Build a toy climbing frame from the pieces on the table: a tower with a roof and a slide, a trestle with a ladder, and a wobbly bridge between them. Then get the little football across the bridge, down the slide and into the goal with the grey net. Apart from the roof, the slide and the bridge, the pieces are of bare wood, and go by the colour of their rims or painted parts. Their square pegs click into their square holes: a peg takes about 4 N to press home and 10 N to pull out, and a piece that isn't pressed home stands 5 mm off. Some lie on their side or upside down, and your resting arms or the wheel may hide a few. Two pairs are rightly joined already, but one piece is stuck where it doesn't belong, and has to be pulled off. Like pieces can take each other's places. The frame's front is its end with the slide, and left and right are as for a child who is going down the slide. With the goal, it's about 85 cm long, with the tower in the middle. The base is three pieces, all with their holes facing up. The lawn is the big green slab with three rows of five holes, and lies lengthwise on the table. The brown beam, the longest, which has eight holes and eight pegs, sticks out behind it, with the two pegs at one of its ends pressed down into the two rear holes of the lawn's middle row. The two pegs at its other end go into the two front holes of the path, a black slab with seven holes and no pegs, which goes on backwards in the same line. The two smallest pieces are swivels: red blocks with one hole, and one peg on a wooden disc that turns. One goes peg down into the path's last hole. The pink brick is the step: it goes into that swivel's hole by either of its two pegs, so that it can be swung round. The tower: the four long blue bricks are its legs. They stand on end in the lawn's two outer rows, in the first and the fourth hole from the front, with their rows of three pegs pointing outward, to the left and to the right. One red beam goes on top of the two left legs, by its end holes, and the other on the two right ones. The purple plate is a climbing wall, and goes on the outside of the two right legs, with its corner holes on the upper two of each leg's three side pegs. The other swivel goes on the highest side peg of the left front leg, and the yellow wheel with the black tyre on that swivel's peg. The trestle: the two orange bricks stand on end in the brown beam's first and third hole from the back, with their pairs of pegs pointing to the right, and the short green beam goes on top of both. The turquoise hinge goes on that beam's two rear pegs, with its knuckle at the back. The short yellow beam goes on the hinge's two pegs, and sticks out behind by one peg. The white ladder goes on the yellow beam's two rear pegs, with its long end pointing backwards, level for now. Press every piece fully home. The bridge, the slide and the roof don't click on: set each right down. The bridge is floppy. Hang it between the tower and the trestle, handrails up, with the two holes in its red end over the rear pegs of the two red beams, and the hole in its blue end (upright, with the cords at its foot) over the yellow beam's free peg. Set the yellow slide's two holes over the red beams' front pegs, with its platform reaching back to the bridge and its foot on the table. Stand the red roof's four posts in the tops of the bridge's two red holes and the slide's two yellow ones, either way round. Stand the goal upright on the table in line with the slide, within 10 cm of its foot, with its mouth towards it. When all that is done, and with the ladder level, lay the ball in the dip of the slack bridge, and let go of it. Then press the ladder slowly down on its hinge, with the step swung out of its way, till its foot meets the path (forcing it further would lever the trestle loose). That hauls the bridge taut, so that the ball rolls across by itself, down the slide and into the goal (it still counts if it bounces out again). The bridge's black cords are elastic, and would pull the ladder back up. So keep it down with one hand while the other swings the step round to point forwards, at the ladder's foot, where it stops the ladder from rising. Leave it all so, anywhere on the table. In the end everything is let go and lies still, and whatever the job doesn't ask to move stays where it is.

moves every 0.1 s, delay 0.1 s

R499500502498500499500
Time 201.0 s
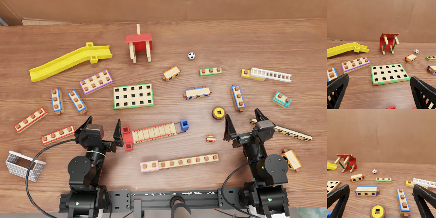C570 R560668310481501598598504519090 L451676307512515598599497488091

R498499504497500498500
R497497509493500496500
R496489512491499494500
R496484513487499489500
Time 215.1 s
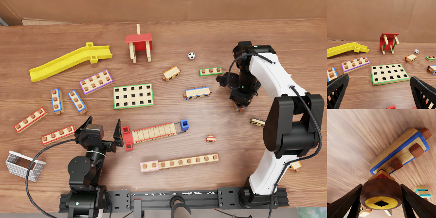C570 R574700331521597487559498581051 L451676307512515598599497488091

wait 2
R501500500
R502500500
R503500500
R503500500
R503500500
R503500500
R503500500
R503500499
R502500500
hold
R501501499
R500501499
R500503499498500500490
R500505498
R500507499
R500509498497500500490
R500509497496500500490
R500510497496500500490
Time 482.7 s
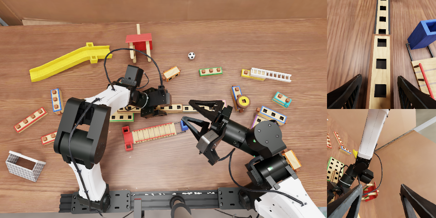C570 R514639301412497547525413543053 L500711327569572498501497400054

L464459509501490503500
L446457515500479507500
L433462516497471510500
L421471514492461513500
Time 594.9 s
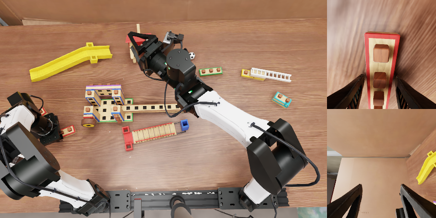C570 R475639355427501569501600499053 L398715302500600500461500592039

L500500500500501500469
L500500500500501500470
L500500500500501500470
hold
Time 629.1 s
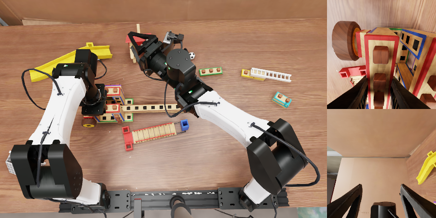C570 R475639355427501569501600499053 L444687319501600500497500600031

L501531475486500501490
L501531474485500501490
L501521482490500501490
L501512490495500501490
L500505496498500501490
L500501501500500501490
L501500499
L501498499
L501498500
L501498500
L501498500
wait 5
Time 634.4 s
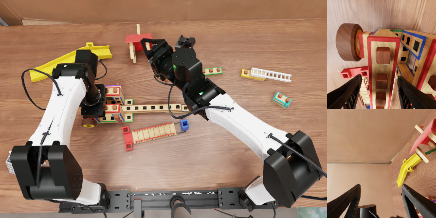C570 R488646353439525575527596490058 L444686317499600499497501600054

R588511489505513450505 L502468506502500499500
R587517486501510449500 L502473506
R586520482496505449505 L502482505
R584519479493502450500 L503490504
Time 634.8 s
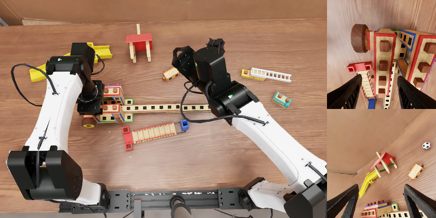C570 R516652347469554579570569480065 L444679317499600499497501600054

R581515477490498454500 L502493503
R579510475488495456500 L502493503
R576507472485491461505 L502493503
R573506470483488464505 L502493503
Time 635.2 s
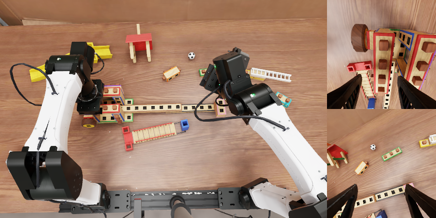C570 R547665335505579561595516472069 L444678318499600499497501600054

R571508467479485468505 L502495503
R569511464475483471500 L502497502
R566514461472480475500
R564517459469478479500
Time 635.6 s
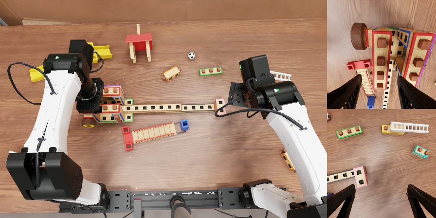C570 R569671322522590538597484482074 L444676318500600500497500600054

R562522455466476484505
R561528450461476488505
R559536445458475494500
R557539443456474499500
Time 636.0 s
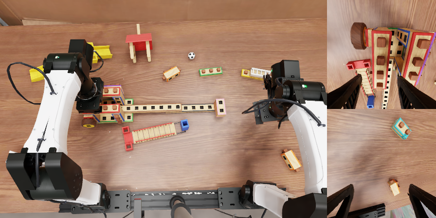C570 R593678305531595504594469510078 L444676318500600500497500600054

R553539441457476505500
R549539441459478510500
R540537447465483511500
R532535454471488511500
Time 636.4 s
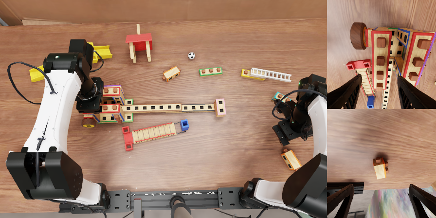C570 R611690287525592470593486533078 L444676318500600500497500600054

R521531467480491507500
R514529476487494504500
R507521482491496503500
R503516486493497502500
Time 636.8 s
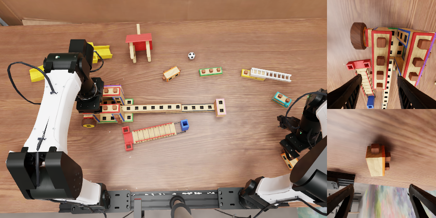C570 R616699280521588458592496539078 L444676318500600500497500600054

R501510490495498501500
R499507491496498501500
R499505492496499501500
R499504493496499501500
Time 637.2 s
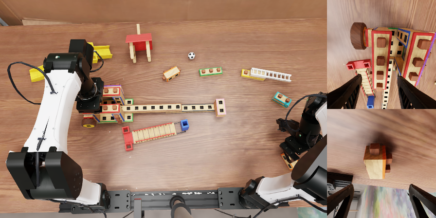C570 R617701279522588458591497541078 L444676318500600500497500600054

R499504493496499501500
R500504494497499501500
R499504494497500501500
R500502496
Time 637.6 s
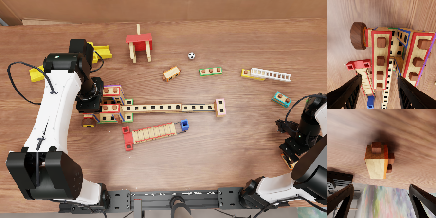C570 R617701278521587456591499541078 L444676318500600500497500600054

R500501498
hold
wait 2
R500503499
R500506499
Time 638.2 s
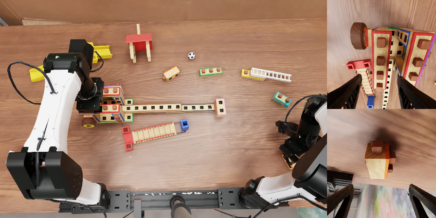C570 R617702278521587455591499541078 L444676318500600500497500600054

R501511496
R501515495
R502518493
R502519493499500500500
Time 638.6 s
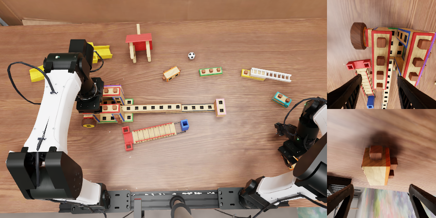C570 R617706277521587456591498541078 L444676318500600500497500600054

R501516493
R501513494
R501508497
R501505498
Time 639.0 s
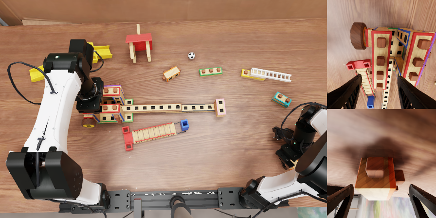C570 R618712274521587455591499540078 L444676318500600500497500600054

R500502499
R500501500
hold
hold
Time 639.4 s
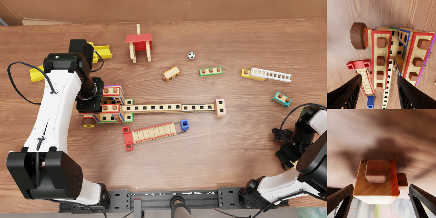C570 R618713274521587455591499541078 L444676318500600500497500600054

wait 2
R501500501501500500460
R501500501500500500460
R500500500500500500460
R500500500500500500460
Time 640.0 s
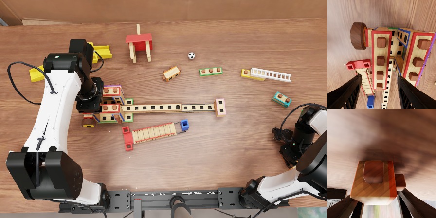C570 R618713274521587455591499541043 L444676318500600500497500600054

R500500500500500500460
R500500500500500500460
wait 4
R501498501501500499490
R501496502502500498490
R500488504503500498490
R500480506503499497490
R493469513506499499490
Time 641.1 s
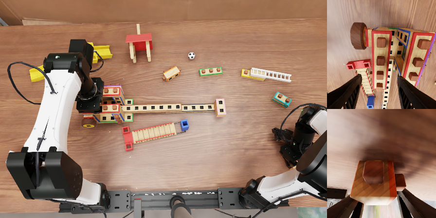C570 R618712274521586454591499541043 L444676318500600500497500600054

R488460521508498500490
R474459539517495503490
R460463550524493506490
R443470558530491511490
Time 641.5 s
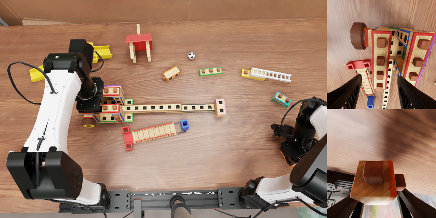C570 R611701280522590462588499548043 L444676318500600500497500600054

R433475561532490516490
R426478561532489520490
R422479560531488523490
R418479557530487525490
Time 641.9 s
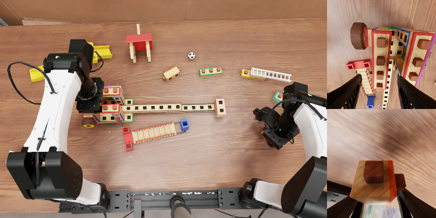C570 R590696296511599491579496562043 L444676318500600500497500600054

R415478554529485527490
R412478549526484529490
R409479543523482530490
R407480535519479531490
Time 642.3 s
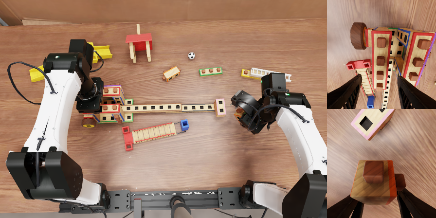C570 R566693315487597521565492575043 L444676318500600500497500600054

R406482528516477531490
R405486520512475532490
R404490514510473532490
R404492508507470532490
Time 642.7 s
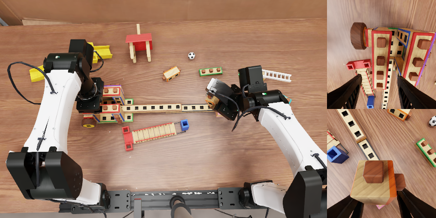C570 R542690327459585534548488587043 L444676318500600500497500600054

R404493503506467532490
R408494498504466531490
R411489497505465531490
R426487496504469527490
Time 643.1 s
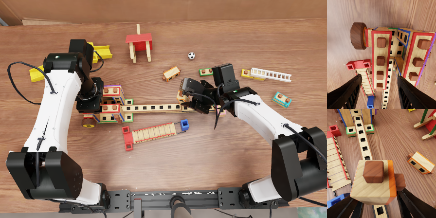C570 R514694332429566523522490597043 L444676318500600500497500600054

R441487494503474523490
R461492492500482516490
R475496493498487511490
R484495495498491508490
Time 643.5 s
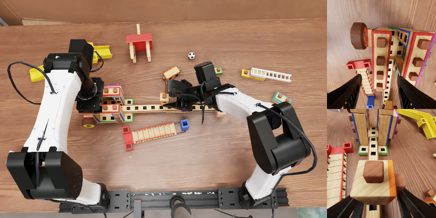C570 R499698331415553506503493600043 L444676318500600500497500600054

R487493497499494507490
R488488498500495506490
R489486498501496506490
R489486498500496505490
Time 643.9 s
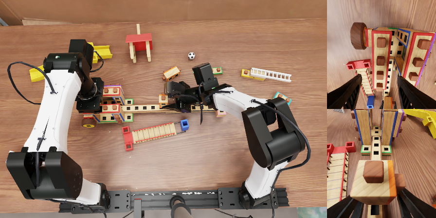C570 R498700331415552504501494600043 L444676318500600500497500600054

R489486498500496505490
R489486497500496505490
R490486497500496505490
R491488498500496504490
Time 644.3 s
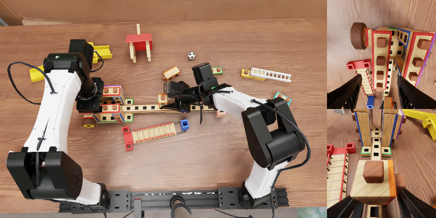C570 R497699331414551503500493600043 L444676318500600500497500600054

R495492499500498503490
R497496499
R499499499
hold
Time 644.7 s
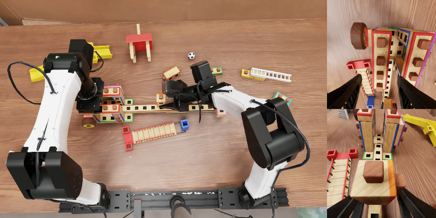C570 R496697330412548501497493600043 L444676318500600500497500600054

hold
hold
R501502501
R501504500499500500490
R502508500498501499490
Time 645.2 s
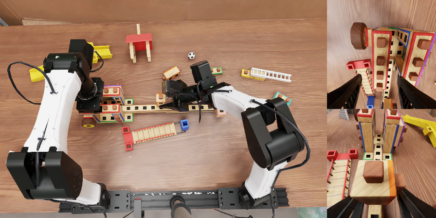C570 R495696331412548501497493600043 L444676318500600500497500600054

R503511500497501499490
R504514500496501499490
R505515500496501499490
R505513501496501499490
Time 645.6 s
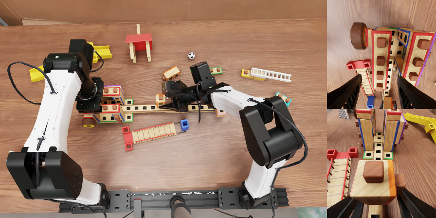C570 R495699330412548500497495600043 L444676318500600500497500600054

R505510501497501499490
R504507501
R504504502
R504503502
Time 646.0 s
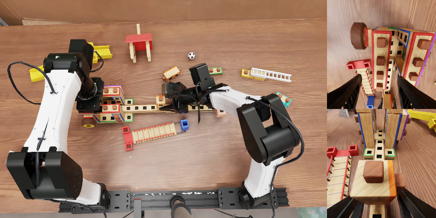C570 R495701330413549499497498600043 L444676318500600500497500600054

R504503502
R504503502
R503503501
R502502501
R502501501
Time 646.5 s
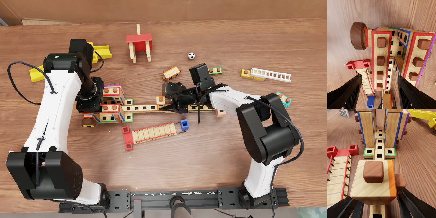C570 R495702330413549498497498600043 L444676318500600500497500600054

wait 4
R500501500
hold
R500503500
R500504500499500500490
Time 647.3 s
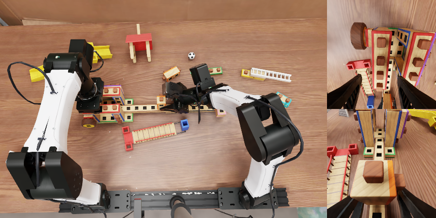C570 R496702330413549499498499600043 L444676318500600500497500600054

R500506499
R500505499499500500490
R501505500
R501505500
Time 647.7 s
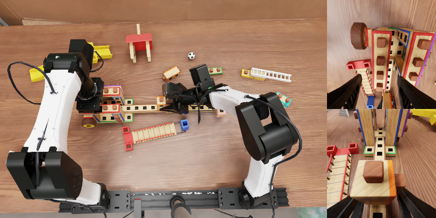C570 R496703330413549498497500600043 L444676318500600500497500600054

R501505500
R501505499
R501504499
R501503499
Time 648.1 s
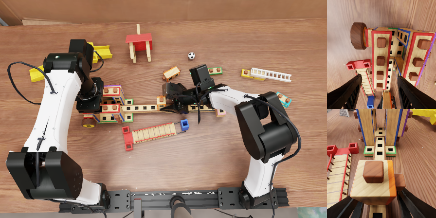C570 R496704330413548497497500600043 L444676318500600500497500600054

R501503499
R501503499
R501502499
R501502499
R501502499
R501502499
R501502499
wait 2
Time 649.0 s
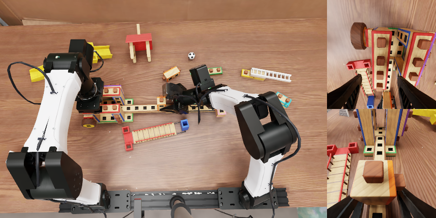C570 R496704330412548498497500600043 L444676318500600500497500600054

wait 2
R502507501500501497490
R504513503500502496490
R508523502499504492490
R513533500497506488490
R517542497495507485490
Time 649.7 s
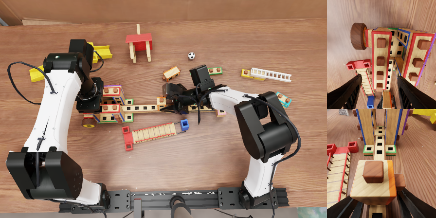C570 R496705330413549498498499600043 L444676318500600500497500600054

R523552495494508481490
R527559492493509478490
R532568490491510474490
R536573489491511471490
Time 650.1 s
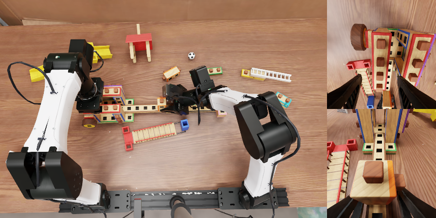C570 R496706330413550499498499600043 L444676318500600500497500600054

R540579487490512469490
R539578488491512469490
R539578488491512469490
R539578487490512469490
R539578487490512469490
R527556494494509478490
R515534501497506487490
R507517503499504494490
R500502505501501500490
R499499501499500501490
R498495499499499503490
R498496500
R498496500
R498496500
R498496500
R498496500
R499496500
R498496500
R498496500
R499496500
R499496500
R498496500
R498496500
R499497500
